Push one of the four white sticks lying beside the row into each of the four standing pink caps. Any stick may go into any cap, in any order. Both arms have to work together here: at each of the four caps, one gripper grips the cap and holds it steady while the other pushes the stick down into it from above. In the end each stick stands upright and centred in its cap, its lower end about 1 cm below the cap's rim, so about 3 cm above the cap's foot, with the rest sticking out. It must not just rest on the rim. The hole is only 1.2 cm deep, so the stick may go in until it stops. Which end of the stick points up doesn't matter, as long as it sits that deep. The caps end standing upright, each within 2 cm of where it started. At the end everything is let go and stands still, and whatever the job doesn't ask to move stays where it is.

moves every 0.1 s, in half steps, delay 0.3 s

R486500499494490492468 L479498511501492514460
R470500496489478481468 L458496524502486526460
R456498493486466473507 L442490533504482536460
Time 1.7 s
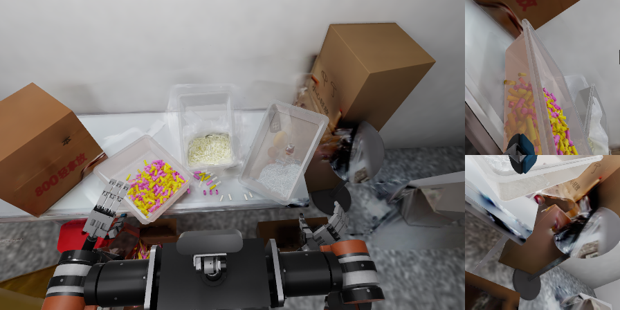C557 R602799356495562578400503491142e614793270 L361799366495563577495423563145e383797291

R448498493482460467500e556478471 L430486538505478544460e463508476
R446498493482458465500e560474476 L430480536507476547481e460508466
R448498493482460467500 L438478532507480549477
R444498493482458467500 L440470532509482549493
R444498493480458465500 L442462531511482547507
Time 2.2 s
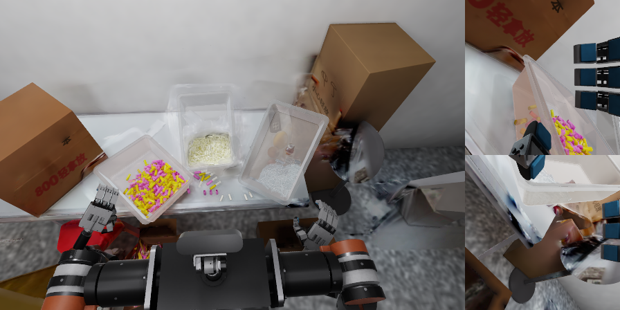C557 R591799355490573567410522463105e625789267 L347796374463553576509421560044e377797289

R446498495480458465500 L448456527511482547500e465502478
R444498497482458467500 L452452525513482549500e462502472
R440500502482458467500 L465454522511486549500
R436500506482458467500 L467448522511488547500
R431500514482458467500 L473442520515488547500
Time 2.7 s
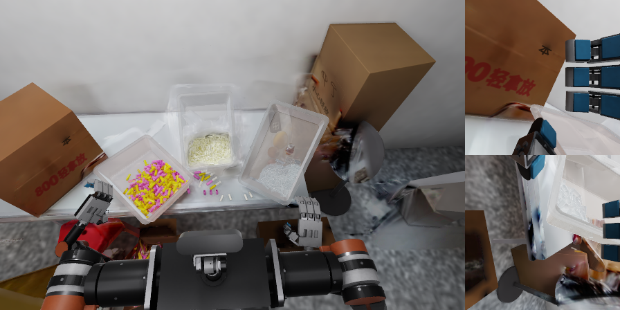C557 R576799354494587548442536427105e642781269 L331787382431521570534425557024e369798287

R427502522482460467500 L477438519515488547500e472496492
R416504537482460467500e477524543 L485436517515488547500e471498488
R405506546482458467500e445546551 L493436516517490549500
R396508562484462471500 L499434512517492549500
R385512571483464475500 L505434510517492547500
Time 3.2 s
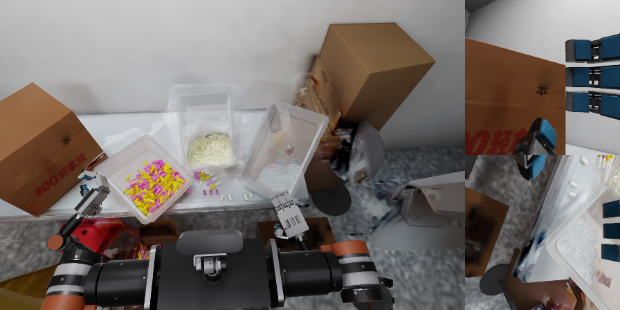C557 R557801357509595531488532406105e648777280 L323771387423478560559440554024e362797286

R379514573481462477500 L515434509519494547500
R381514579484462473500 L522432507519494549500e480496499
R404508570489468475500 L522442505518494541500e482496495
R422506557491474479500 L524456501514498535500
R445506543495482486500 L520468501511498525500
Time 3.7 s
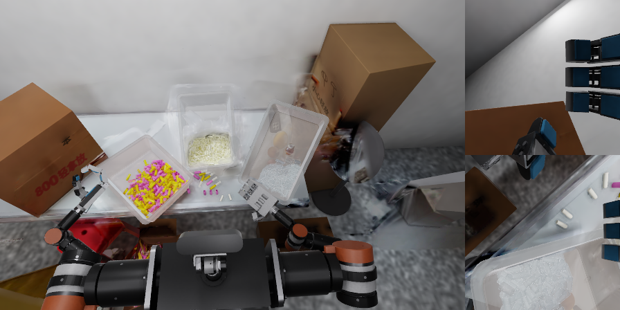C557 R528807374527594521530512405106e630783311 L324753390440435546578463550025e359796287

R460502532497488490500 L514476501507498516500
R481502515498496494500 L506488500504500508500
R496496506
hold
hold
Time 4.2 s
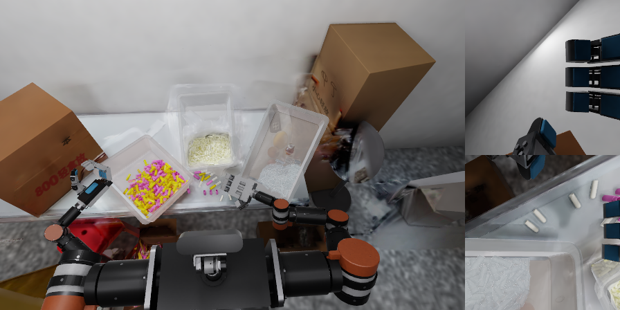C557 R512809386537591520547500412106e616767340 L329744391457418537584479549025e356795287

hold
L502502504e500500500
L501506512498496504500e502500504
L501510524495492510500e504500506
L502514534497490514500e503498510
L505520542497488518500e507498512
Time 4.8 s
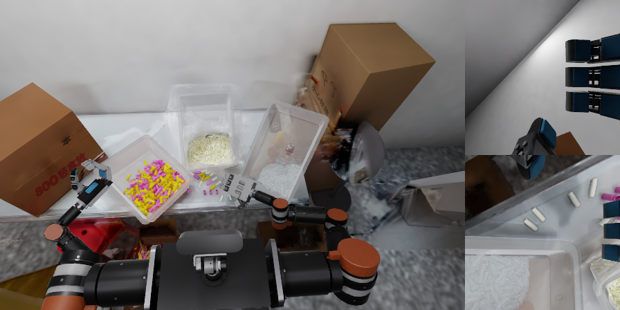C557 R512809386537590520547500412106e616767340 L329744391458417537584480550025e356795287

L509522549495486522500e507498514
L513522555494484528500e507496518
L519520557494482534500e509496521
L524516560496482540500e509494523
L533510558497484546500e509494523
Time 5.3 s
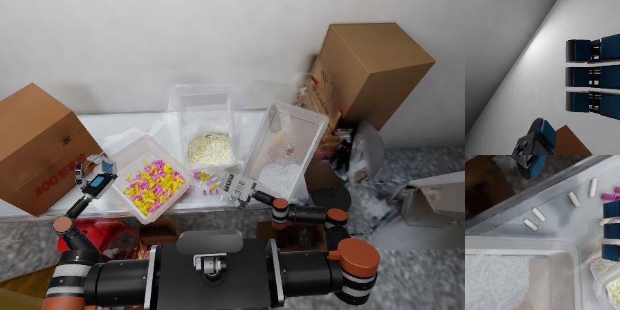C557 R512809386537590520547500412106e616767340 L330749402469412536580496560025e357794290

L541504557499484552500e509492525
L549496555503486556500e511492525
L559488552506488560500e511490525
L569480546508490565500e509490525
L582472539510492567500e509490523
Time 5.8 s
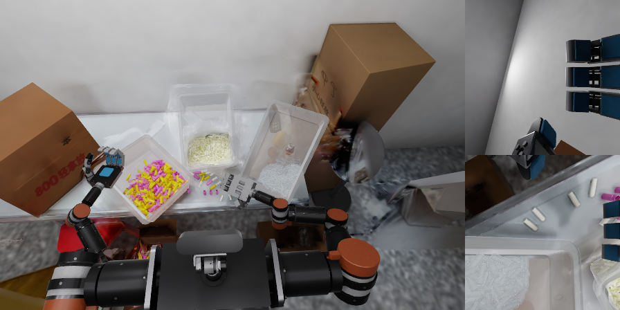C557 R512809386537590520547500412106e616767340 L338752418503407536562530572025e360793296

L590466532514492569500e509490523
L599464526518494569500e509490523
L607462519520498569500e509488523
L614462511522500569500e507488520
L614466503524500566500e505488518
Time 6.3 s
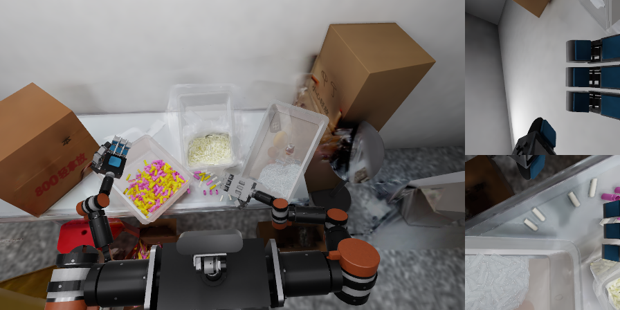C557 R512809386537590520547500412106e616767340 L359746429557423530527551581026e362790302

L612472497524502562500e505490518
L609476491525504558500e505490516
L599480488523502551500e505490514
L589486485521502545500e503492512
L577490483520504539500e503494510
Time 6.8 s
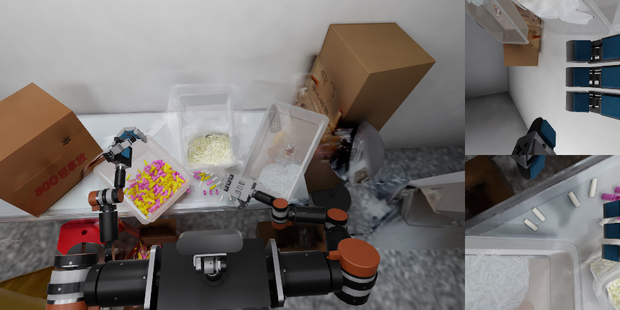C557 R512809386537590520547500412106e616767340 L389737430593467517497539592026e364787307

L561496486516504531500e502494508
L543498489511502521500e502496506
L524498493505502510500e502498504
L510498499e500498502
hold
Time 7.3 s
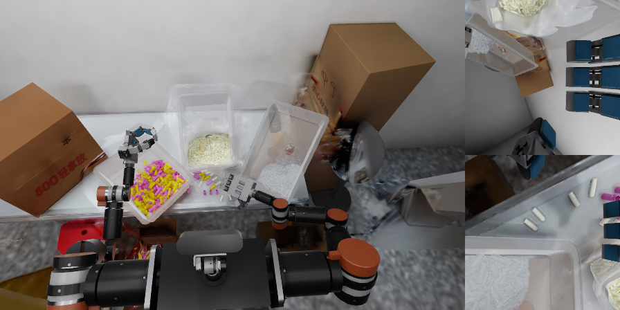C557 R512809386537590520547500412106e616767340 L410735426599501512488519597026e364785310

hold
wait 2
L502500498502500502500e502500500
L510502497504500506500e500500500
L520502495504502508500e500498502
L531502492507502514500e498496504
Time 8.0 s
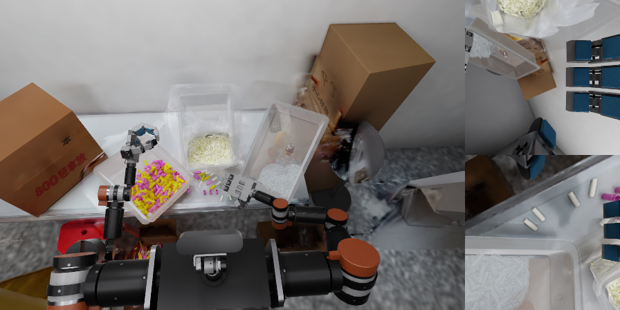C557 R512809386537590520547500412106e616767340 L412734426599504512488517598026e365785310

L541504488511502521500e498496506
L549506483511504523500e496494506
L555508479512506527500e492492508
L561512478516508531500e491490509
L566516474518510533500e493490510
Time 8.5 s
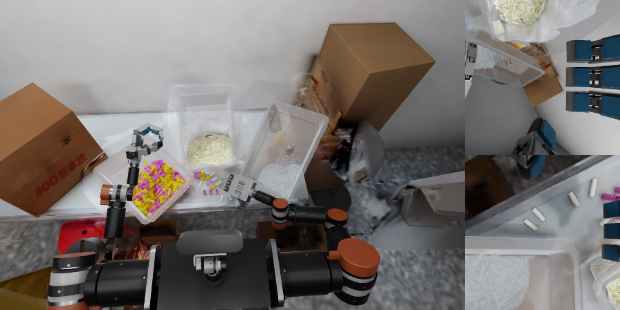C557 R512809386537590520547500412106e616767340 L420735423598516510488509599026e364784311

L568522468520510537500e495490510
L570528464522510539500e498492508
L570536462522512541500e497490510
L568542462521512543500e493488512
L563546460521512543500e493488512
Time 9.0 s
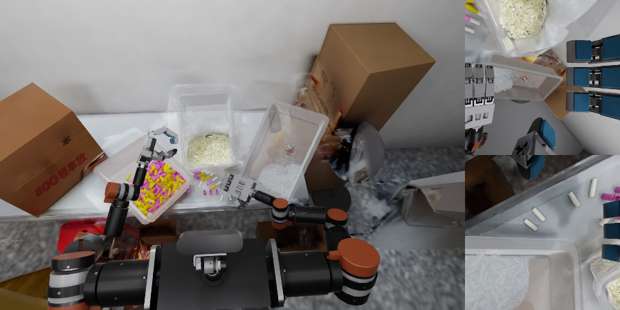C557 R512809386537590520547500412106e616767340 L437740416590544507496491600026e362782314

L557552457521514543500e491488511
L550560461523514547500e491486511
L542562462521514547500e491486511
L532564466521514545500e491486511
L522566469521512545500e489486509
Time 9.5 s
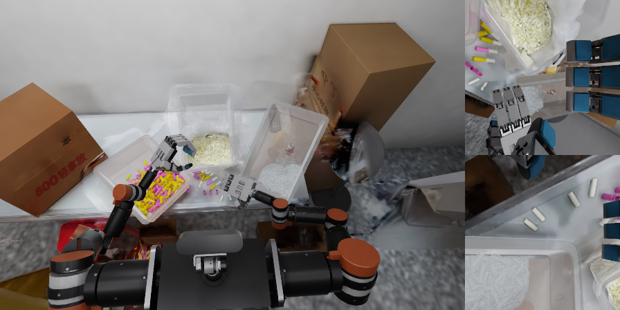C557 R512809386537590520547500412106e616767340 L454753406566574510516473595026e360779316

L514566473519510543500e489488509
L507562476519510543500e491488509
L499558482518510541500e491488509
L493554488516508537500e492488508
L489548491514506533500e492488508
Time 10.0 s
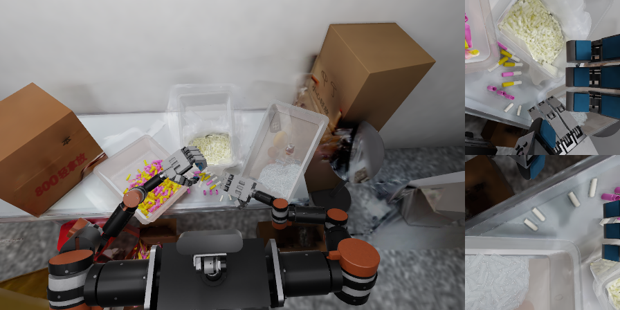C557 R512809386537590520547500412106e616767340 L461770397532593520539468586026e358775319

L486542495514504531500e492490506
L484534497512504527500e494492506
L486528497511504523500e494492504
L488522499509502519500e496494504
L490516499507502514500e496496502
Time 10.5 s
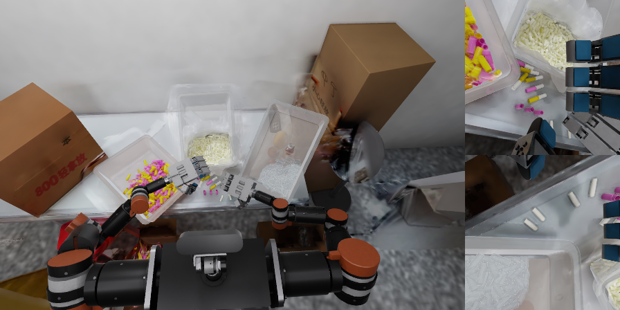C557 R512809386537590520547500412106e616767340 L458783395503595532553472580025e356772321

L494510500504500508500e498498502
L498504500e498500500
hold
hold
hold
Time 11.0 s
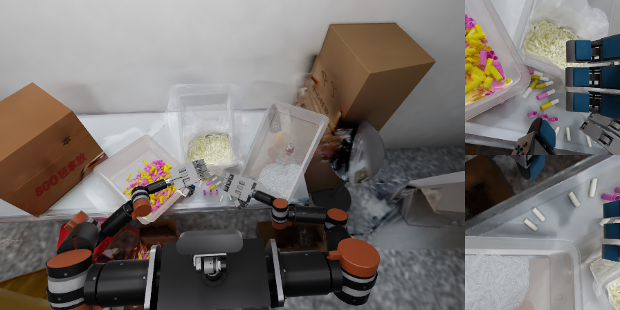C557 R512809386537590520547500412106e616767340 L456787395492592537557474578025e355771322

hold
R511526509498490504531
R525554520496480508531
R536568528494480508514
R534568528493480510500
R523554517496490506500
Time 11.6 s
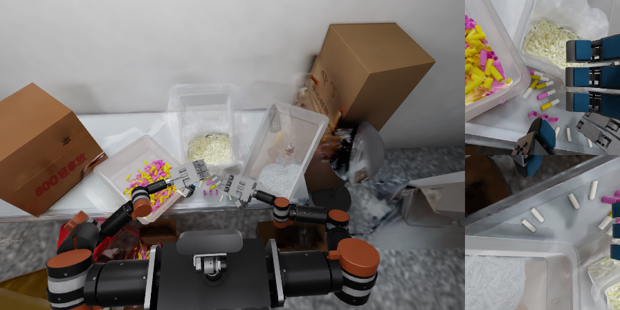C557 R513813387534592521553500415128e617768339 L455787395491592537558474577025e355771322

R512540507498498502500
R500520500
R500506500
hold
hold
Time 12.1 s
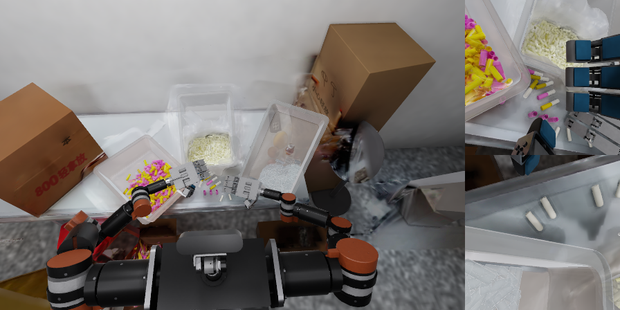C557 R519826391527594522562501422136e620773333 L455787395491592537558474577025e355771322

hold
R500506502
R500510502
R498512500
R498512500
R498510502
R500506502
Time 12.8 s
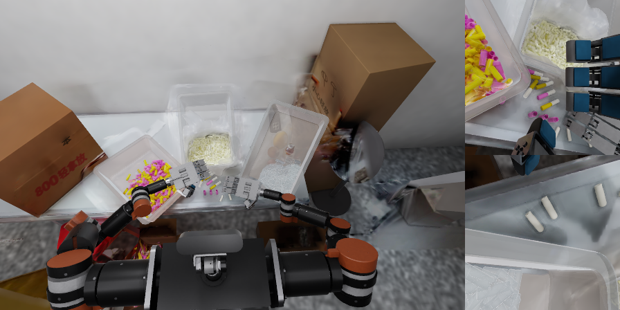C557 R519828391526594522562501422136e619774332 L455787395491592537558474577025e355771322

hold
hold
hold
hold
R500504500
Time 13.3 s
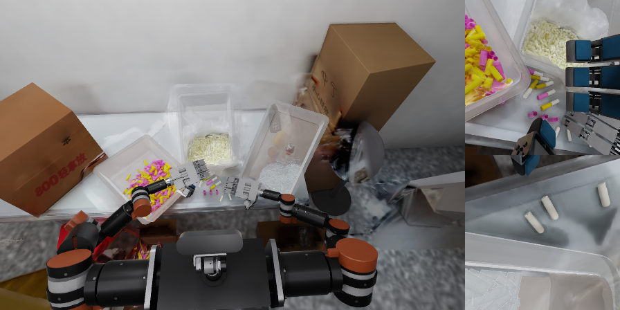C557 R518830392526594522562501422136e618775332 L455787395491592537558474577025e355771322

R500506500
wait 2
R500502500
R500504500
R500504500
R500504500
R500504500
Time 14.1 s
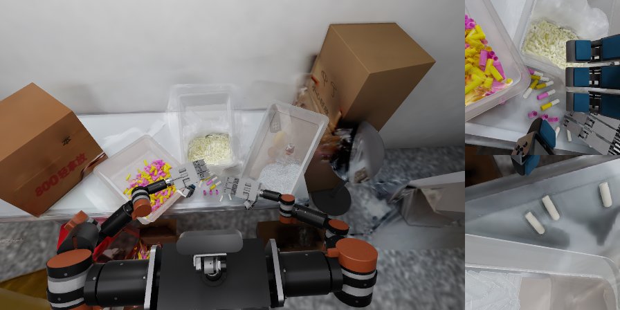C557 R518831392526594522562501422136e618776331 L455787395491592537558474577025e355771322

R500506500
R500506500
R500500500
R500500500
R500500500
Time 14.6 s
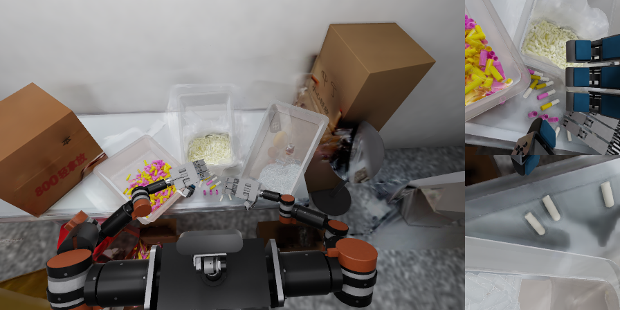C557 R518832392526594522562501422136e617776331 L455787395491592537558474577025e355771322

R502498500
R502496500
hold
hold
hold
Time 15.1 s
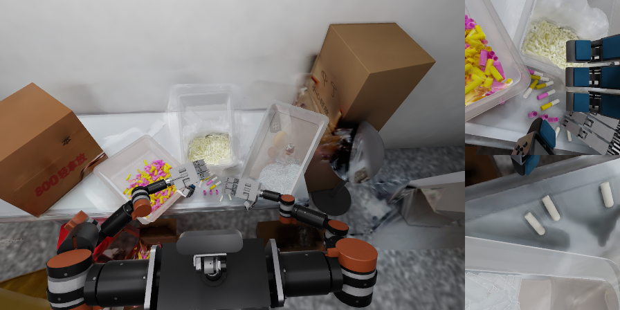C557 R518831392526594522562501422135e617776331 L455787395491592537558474577025e355771322

hold
R504498496
R506496494
R501498486
R493500480
R491500477
R493500478
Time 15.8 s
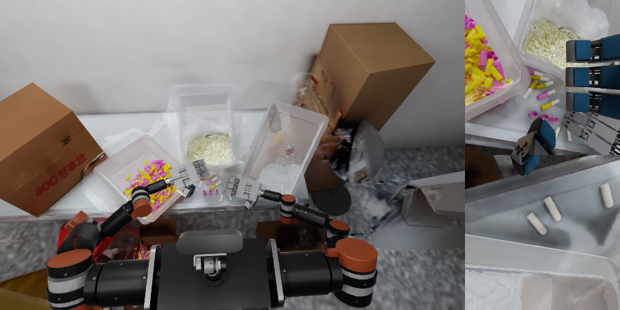C557 R519831391526594522562501422135e619776331 L455787395491592537558474577025e355771322

R495500484
R497500490
R498496498
R502494504
R502484506
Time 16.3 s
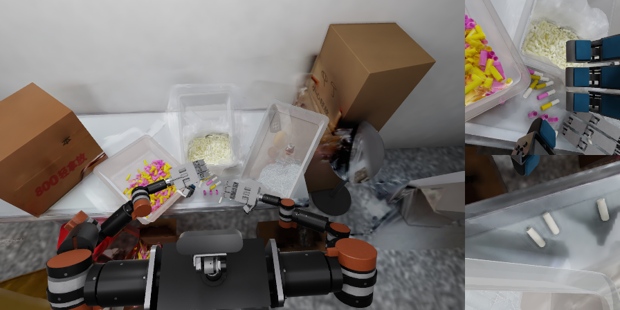C557 R517831386526594522562501422135e619777329 L455787395491592537558474577025e355771322

R502476504
R502476502
R502478502
R500488502
hold
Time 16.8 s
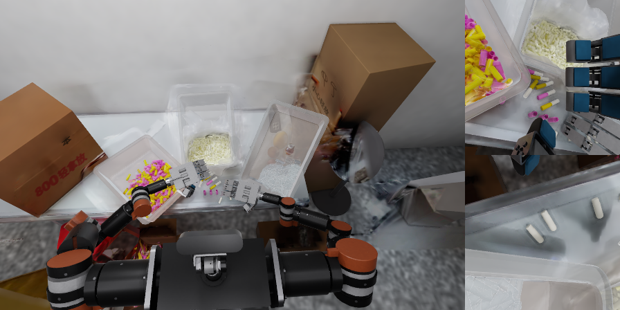C557 R518827386526594522562501422135e621775330 L455787395491592537558474577025e355771322

hold
hold
R490498497508496492460
R480498497517494487460
R470496496527492482489
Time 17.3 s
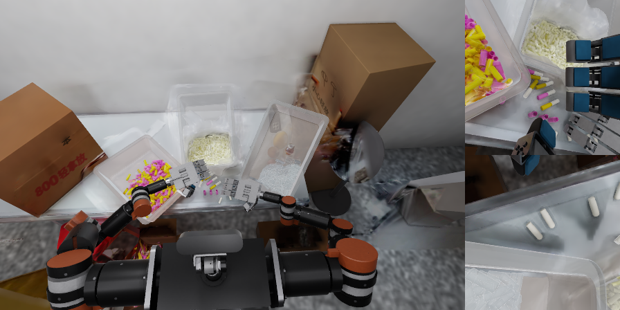C557 R518825387526594522562501422136e621774332 L455787395491592537558474577025e355771322

R462496492533490478487
R459494489533488478494
R458496491533488478500
R458496493536488476500
R458496491536488476500
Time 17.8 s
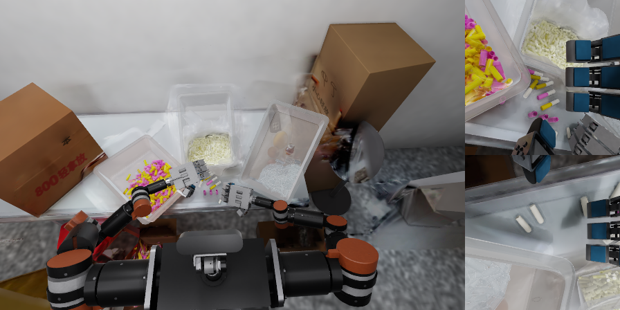C557 R511824386538581544568507427074e615772336 L455787395491592537558474577025e355771322

R466496492529490482500
R470496492523492485500
R480504497515494489500e469486514
R488510497508496494500e480492507
R496506502506498496500
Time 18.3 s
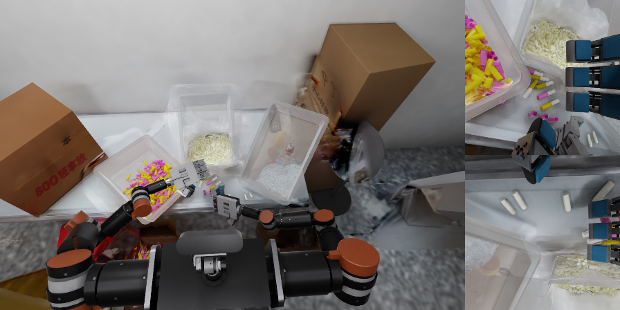C557 R502823384547555569577513437075e603769340 L455787395491592537558474577025e355771322

hold
hold
hold
hold
R512502501
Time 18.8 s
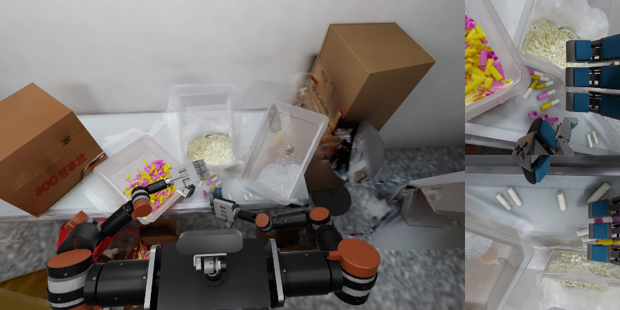C557 R499825384547549573579514440075e599768342 L455787395491592537558474577025e355771322

R524502499500502500500
R522506499
R514510501
R506508500
R502506500
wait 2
